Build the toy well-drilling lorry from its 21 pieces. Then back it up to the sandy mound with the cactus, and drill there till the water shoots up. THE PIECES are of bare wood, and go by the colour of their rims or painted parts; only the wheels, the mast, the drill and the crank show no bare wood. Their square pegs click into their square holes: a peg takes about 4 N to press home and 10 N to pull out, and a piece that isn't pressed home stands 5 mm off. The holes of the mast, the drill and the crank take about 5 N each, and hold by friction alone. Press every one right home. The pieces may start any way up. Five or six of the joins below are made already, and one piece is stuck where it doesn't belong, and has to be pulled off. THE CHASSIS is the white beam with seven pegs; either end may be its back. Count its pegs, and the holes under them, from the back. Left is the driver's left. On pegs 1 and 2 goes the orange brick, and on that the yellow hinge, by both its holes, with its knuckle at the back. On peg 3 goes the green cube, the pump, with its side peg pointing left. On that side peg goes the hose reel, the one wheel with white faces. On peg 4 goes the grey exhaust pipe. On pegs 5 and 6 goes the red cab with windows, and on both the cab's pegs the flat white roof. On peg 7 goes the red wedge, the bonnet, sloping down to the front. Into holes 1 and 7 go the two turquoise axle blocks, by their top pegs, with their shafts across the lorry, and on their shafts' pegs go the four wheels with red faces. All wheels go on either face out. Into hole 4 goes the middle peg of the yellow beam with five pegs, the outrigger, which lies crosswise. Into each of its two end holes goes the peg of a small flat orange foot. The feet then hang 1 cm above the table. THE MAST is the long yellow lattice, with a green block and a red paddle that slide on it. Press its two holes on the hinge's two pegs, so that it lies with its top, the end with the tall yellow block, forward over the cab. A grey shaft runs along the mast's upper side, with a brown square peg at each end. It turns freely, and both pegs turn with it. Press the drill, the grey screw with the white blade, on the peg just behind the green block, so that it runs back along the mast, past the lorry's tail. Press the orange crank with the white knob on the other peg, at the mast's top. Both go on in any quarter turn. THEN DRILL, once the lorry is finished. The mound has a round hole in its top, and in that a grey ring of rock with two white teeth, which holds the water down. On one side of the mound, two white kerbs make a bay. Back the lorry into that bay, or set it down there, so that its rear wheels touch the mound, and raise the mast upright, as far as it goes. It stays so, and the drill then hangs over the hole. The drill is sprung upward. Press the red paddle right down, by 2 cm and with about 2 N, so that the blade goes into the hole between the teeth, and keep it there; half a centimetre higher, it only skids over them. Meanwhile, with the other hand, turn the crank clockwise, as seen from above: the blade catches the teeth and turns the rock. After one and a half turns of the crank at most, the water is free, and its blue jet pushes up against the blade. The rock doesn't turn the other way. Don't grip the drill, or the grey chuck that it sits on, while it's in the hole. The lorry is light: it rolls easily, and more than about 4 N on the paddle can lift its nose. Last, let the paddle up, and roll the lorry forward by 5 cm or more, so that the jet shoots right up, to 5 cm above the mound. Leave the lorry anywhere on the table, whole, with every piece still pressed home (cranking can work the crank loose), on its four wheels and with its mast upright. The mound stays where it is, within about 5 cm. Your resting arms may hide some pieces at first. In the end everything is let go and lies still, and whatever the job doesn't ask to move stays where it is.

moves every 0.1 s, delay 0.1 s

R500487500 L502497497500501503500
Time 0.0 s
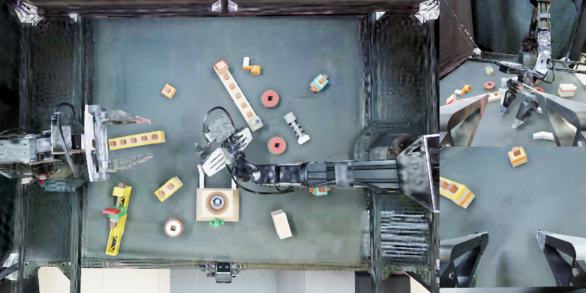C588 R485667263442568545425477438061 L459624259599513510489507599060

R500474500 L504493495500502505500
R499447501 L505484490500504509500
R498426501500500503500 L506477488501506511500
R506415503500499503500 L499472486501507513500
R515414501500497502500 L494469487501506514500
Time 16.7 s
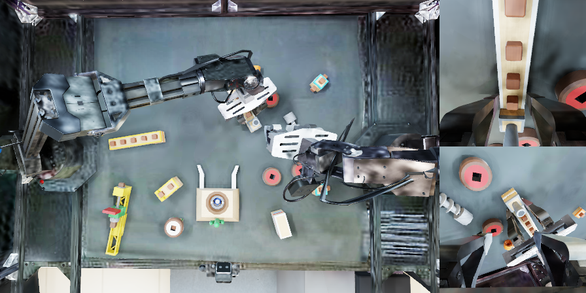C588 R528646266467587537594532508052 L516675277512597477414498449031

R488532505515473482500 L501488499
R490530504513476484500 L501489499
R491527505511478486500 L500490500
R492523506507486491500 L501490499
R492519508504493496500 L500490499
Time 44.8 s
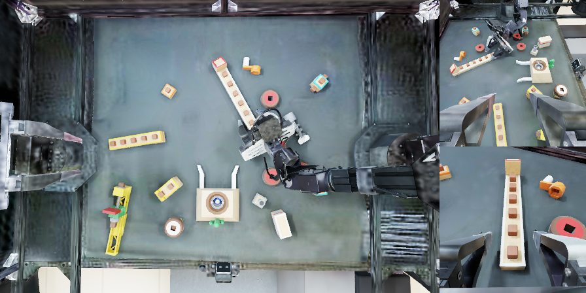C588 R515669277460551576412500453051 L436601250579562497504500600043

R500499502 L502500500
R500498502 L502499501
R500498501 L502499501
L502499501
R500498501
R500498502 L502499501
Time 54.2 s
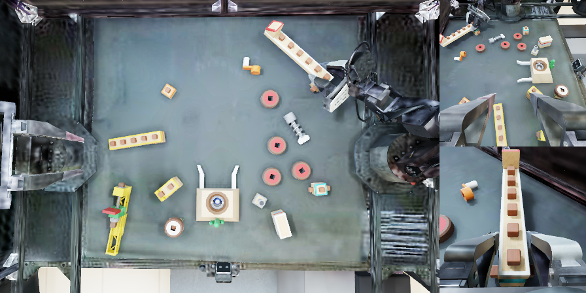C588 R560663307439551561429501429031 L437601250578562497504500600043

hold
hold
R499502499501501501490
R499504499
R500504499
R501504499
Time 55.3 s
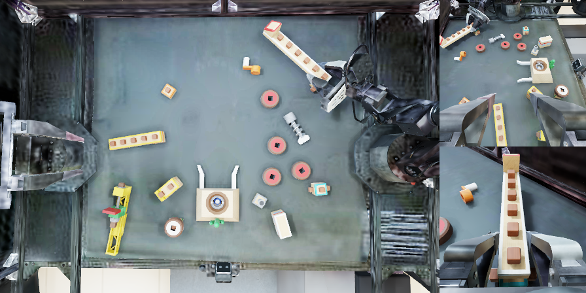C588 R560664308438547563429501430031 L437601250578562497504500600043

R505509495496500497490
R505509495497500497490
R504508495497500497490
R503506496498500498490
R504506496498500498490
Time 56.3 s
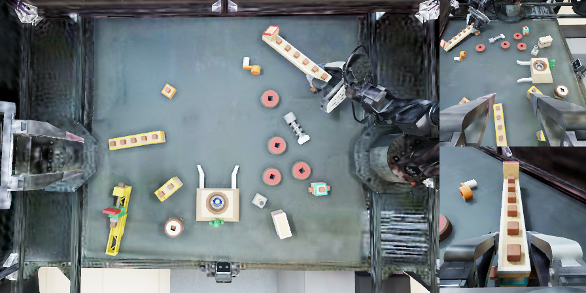C588 R560665308439549562429501430031 L437601250578562497504500600043

R503506496
R504506497
R504506497
R503506496
R504505497
R503505497
R503505497
R503505497
R503505497
R503505497
R504508496
R505510495497500498490
R505513493496500497490
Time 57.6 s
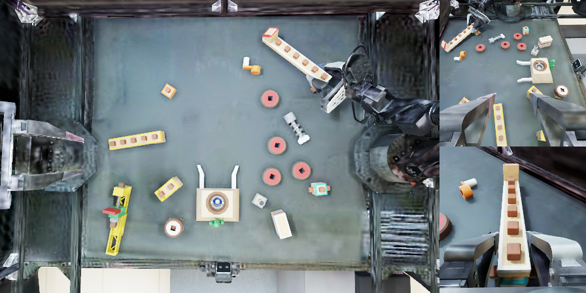C588 R560666307439549562429501429031 L437601250578562497504500600043

R506515492496500496490
R508514492494500496490
R510513492492500496490
R507512494495500498490
R505513496498500499490
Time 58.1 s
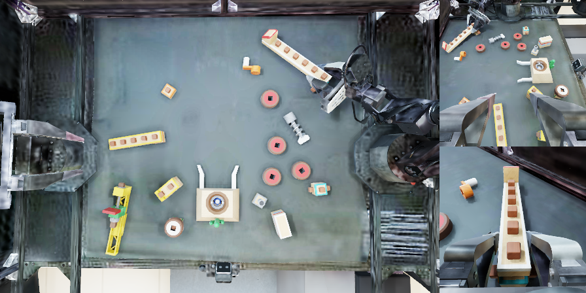C588 R560666307438549561429500429031 L437601250578562497504500600043

R505513492497501496490
R507513488495501491490
R505513490497501493490
R503512494499500497490
R505512494497499498490
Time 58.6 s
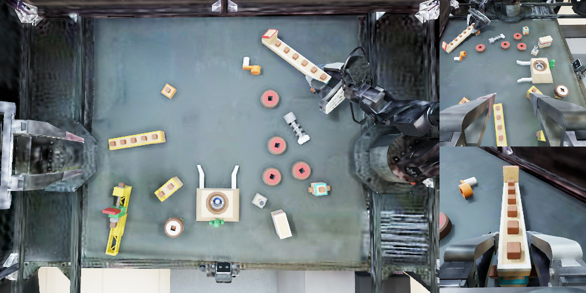C588 R560666307440549563429503430031 L437601250578562497504500600043

R508513492494499497490
R506509495495500498490
R503505498497500498490
R503503499498500499490
R501499500
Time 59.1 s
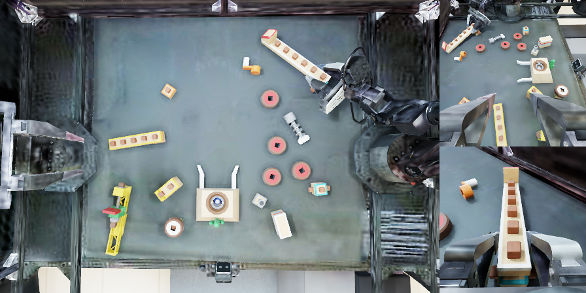C588 R560666307439548563429502429031 L437601250578562497504500600043

hold
hold
R501502500
hold
hold
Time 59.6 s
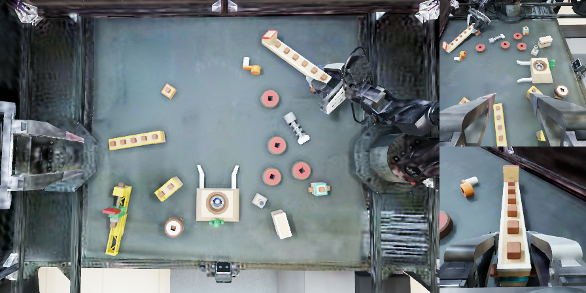C588 R560666307439550562430501429031 L437601250578562497504500600043

hold
hold
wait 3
R502504498
R504508496498500498490
R505512493497500497490
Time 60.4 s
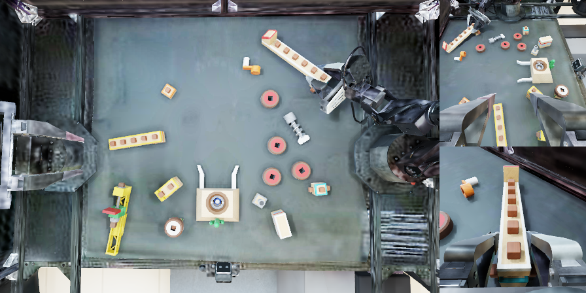C588 R560666307439549562430501429031 L437601250578562497504500600043

R506515491496500496490
R509514491493500496490
R511515491491499495490
R508513494495499497490
R506512497499500500490
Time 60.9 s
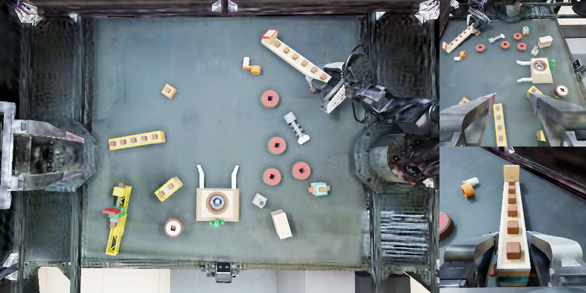C588 R560666307438550560430499428031 L437601250578562497504500600043

R505513492498501495490
R507515486496501489490
R506513489498501492490
R502511493501500498490
R505512493498499499490
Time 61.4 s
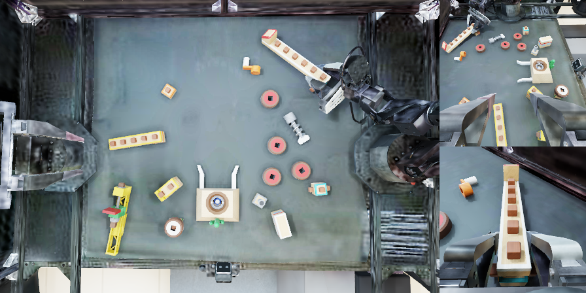C588 R559666307440550563429502430031 L437601250578562497504500600043

R509512491494499497490
R506508493495499497490
R503504496498499498490
R502502498
R501498500500500499490
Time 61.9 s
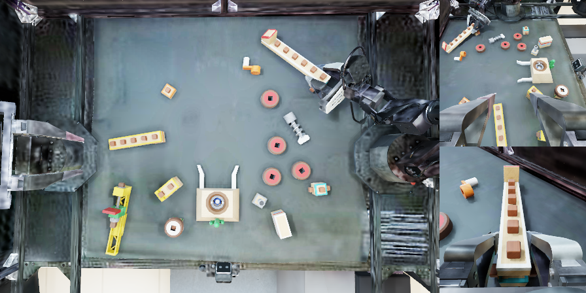C588 R559667307439549562430501429031 L437601250578562497504500600043

R501499498
hold
hold
hold
R500500499
hold
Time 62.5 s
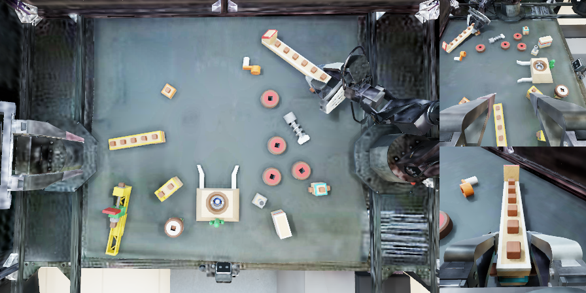C588 R560667307439550562429501429031 L437601250578562497504500600043

R500500499500500500516
R500500499500500500516
R500500500500500500514
hold
hold
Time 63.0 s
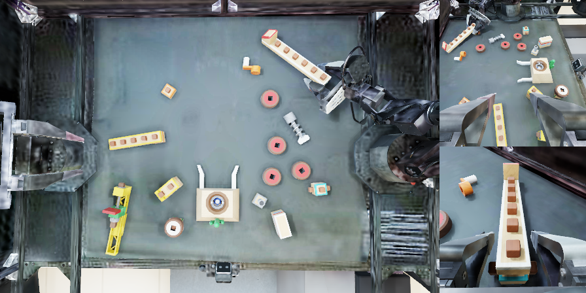C588 R560667307440551561429501429045 L437601250578562497504500600043

R499498500
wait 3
R503498497498498498500
R507497494495498495500
R511497494493499494500
R513498494492499493500
R513497495492498493500
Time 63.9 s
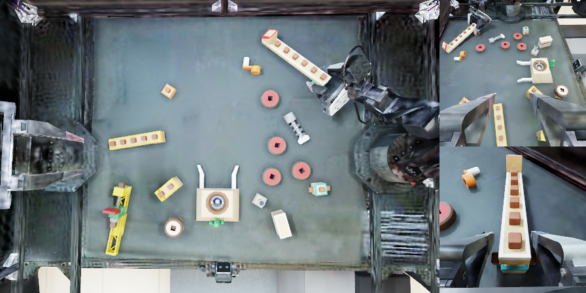C588 R562667304441558556431500428045 L437601250578562497504500600043

R513496496493498492500
R507495501497499495500
R502495504
R499496505
R498495507
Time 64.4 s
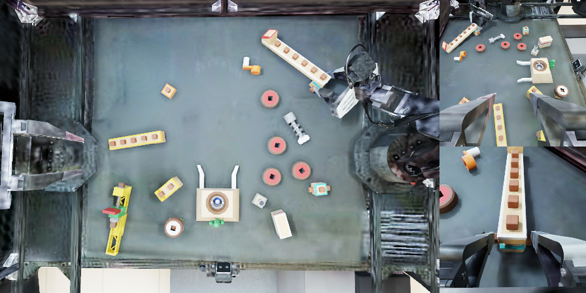C588 R566667301445568549433499426046 L437601250578562497504500600043

R499496506
R498495506
R499496506
R499496506
R498496506
R499496506
R498495506
R498495506
R498496506
R498495506
R496492508503501503500
R495490510504502504500
R494488511506503505500
R494489510506504505500
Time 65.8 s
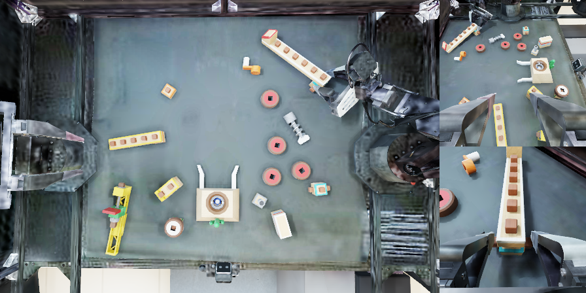C588 R566666302444565551432500427046 L437601250578562497504500600043

R495492506503502504500
R497496503
R499499502500501501492
R500499501501501501492
R500499500501501501460
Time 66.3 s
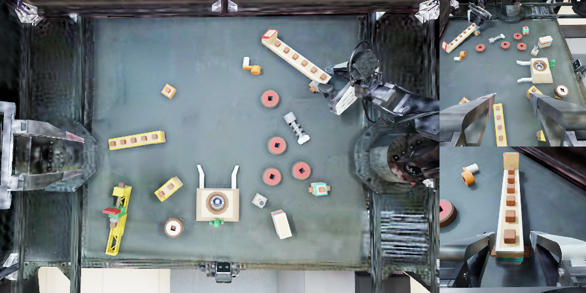C588 R564664304443561555430500428041 L437601250578562497504500600043

R500500500500500500462
R500500500500500500470
R500500501500500500470
R500501500500500500470
hold
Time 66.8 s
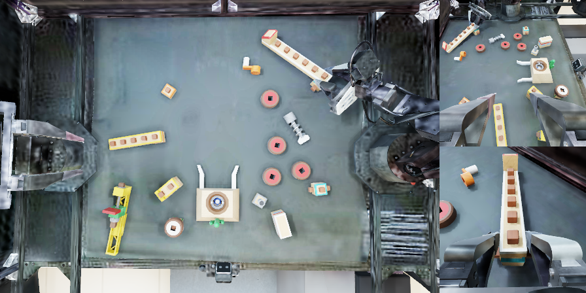C588 R564664304443561556430500428031 L437601250578562497504500600043

hold
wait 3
R501499500
R500495500
R501494500502500503490
R501494501505500506490
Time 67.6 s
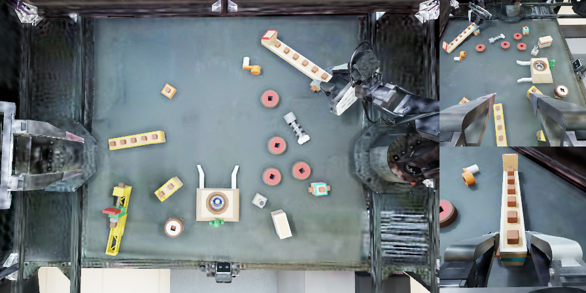C588 R564663303443561555431500428031 L437601250578562497504500600043

R501493502507500508490
R502494503507500508490
R503495502507500508490
R503494503508500509490
R502495503505500506490
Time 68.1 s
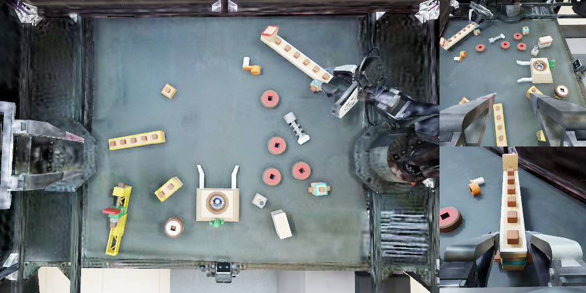C588 R564661303436549559433500426031 L437601250578562497504500600043

R502497502502501503490
R502499501
R501499501
hold
R501499501
R501498502
R501498502
R501499501
R501499502
hold
R501499501
R501498501
R501498501
R502499501502501502490
R502500501503502503490
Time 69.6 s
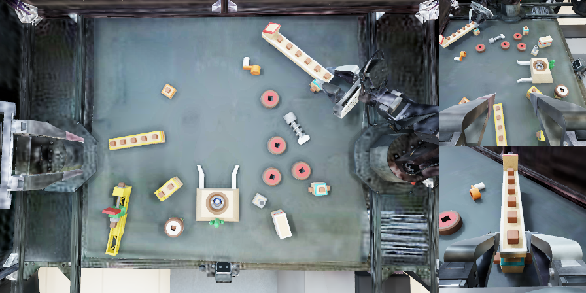C588 R564661303434545560433500426031 L437601250578562497504500600043

R501501500502502503490
hold
hold
R500500499
hold
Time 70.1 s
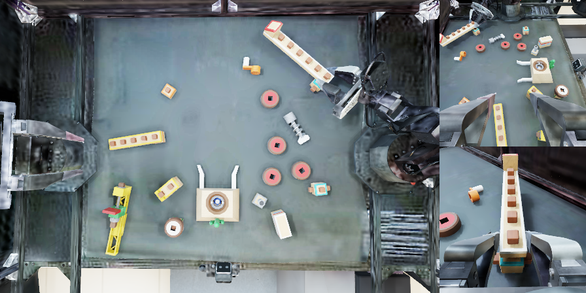C588 R565661303434542562431500427031 L437601250578562497504500600043

R500501498
hold
hold
hold
hold
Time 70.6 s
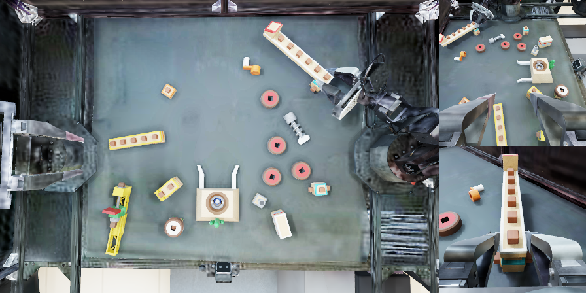C588 R565662303434542562431500427031 L437601250578562497504500600043

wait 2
R500502500
R500505500500499499490
R500505501
R501505501
R500504501
R501505501
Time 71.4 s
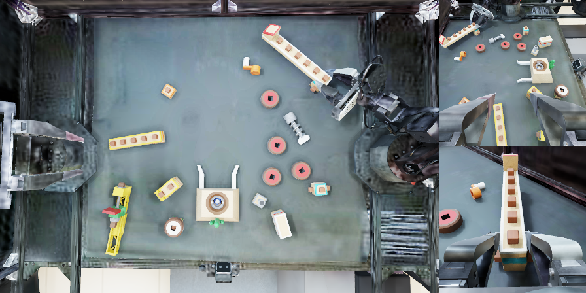C588 R564663302433542562432500426031 L437601250578562497504500600043

R501505500
R503507499497501498490
R504509498497500497490
R504510498496500497490
R503506499
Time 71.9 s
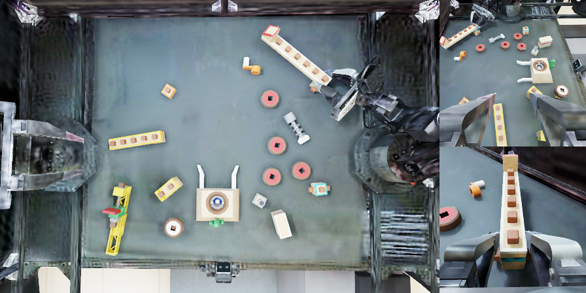C588 R564664302433543561433501426031 L437601250578562497504500600043

R502504499
R502503500
R502503500
R502503500
R502503500
R502503500
R502502500
R502502500
R502503500
R502503500
R502503500
R502503500
R502502501
R502503500
R502503500
R503506498
R504509496497500498490
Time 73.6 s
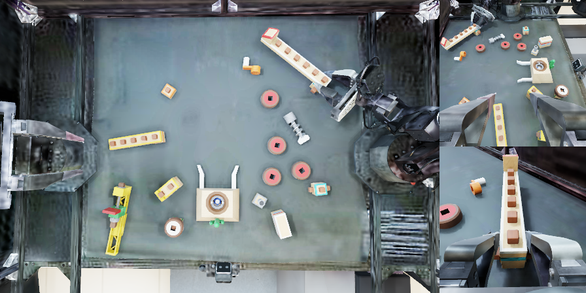C588 R565665302433544560433500426031 L437601250578562497504500600043

R504510495497500497490
R504511493496500496490
R506510494495500497490
R507509494494500497490
R505509496496500499490
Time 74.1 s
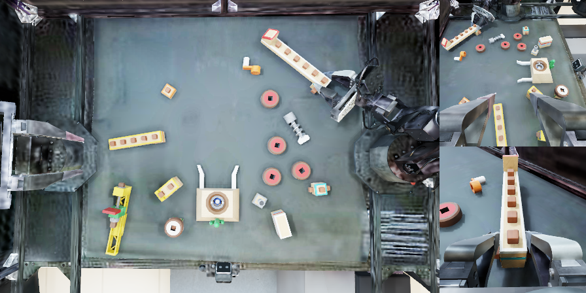C588 R565666302433544560433500426031 L437601250578562497504500600043

R503509499499500501490
R503509495498500497490
R503509491496501492490
R502510492497501494490
R500510496500500498490
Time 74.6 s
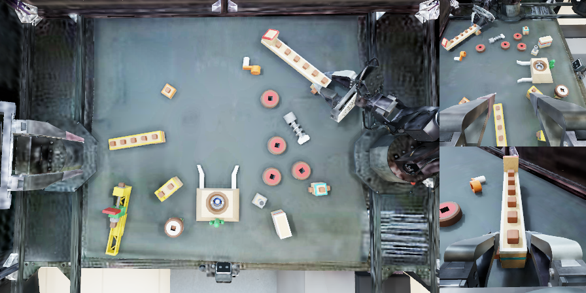C588 R565666302434545561433501426031 L437601250578562497504500600043

R502509496498499499490
R505509495495499498490
R503506497495499498490
R501503500497500499490
R500499501499500500490
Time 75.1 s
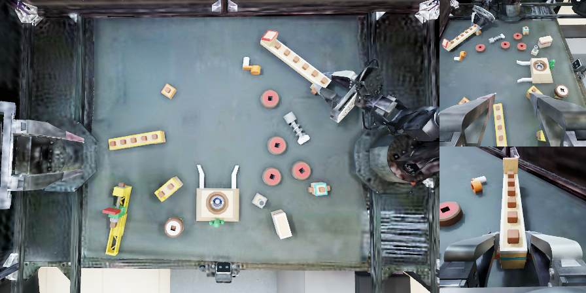C588 R565666301433544560433501425031 L437601250578562497504500600043

R499497502500500501490
R500498503
R500498502
R500498503
R500499503
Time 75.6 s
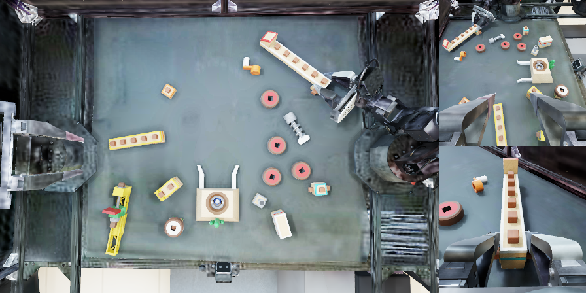C588 R565666301433544560434501425031 L437601250578562497504500600043

R500499503
R500498504
R500498503
R500498503
R500499503
R501499503
R501498503
R500498503
R500498503
R500498504
R499498503498501499490
R498498503497501497490
R497499503497501496490
R496499503497500495490
R496499503496500495490
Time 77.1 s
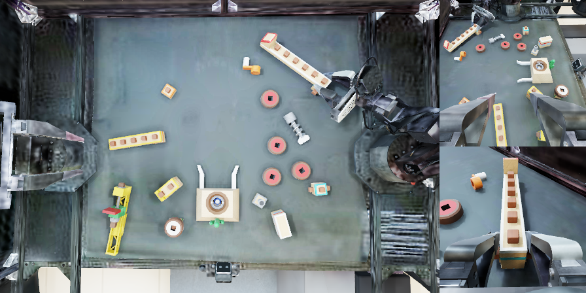C588 R565666301435549559433501425031 L437601250578562497504500600043

R496499503496501495490
R497499503498500497490
R497499502
R498499502
R498499502
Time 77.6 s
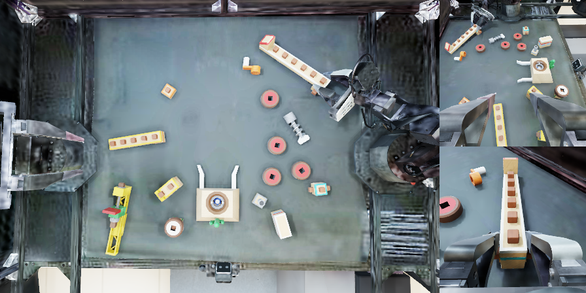C588 R564666301438554557434502425031 L437601250578562497504500600043

R498499502
R498499503
R498499502
R498499503
R498499503
R498499503
R498499503
R498499503
R498499503
R498499503499500500514
R498499503499501500514
R499499503500500500512
R498497503
R499498503
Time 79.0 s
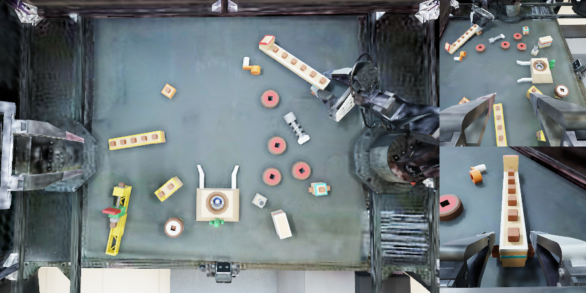C588 R564666301438555556434502425043 L437601250578562497504500600043

R498497504
R499497504
R499498504
R499498504
R502492501
R506488497
R509481497498504502500
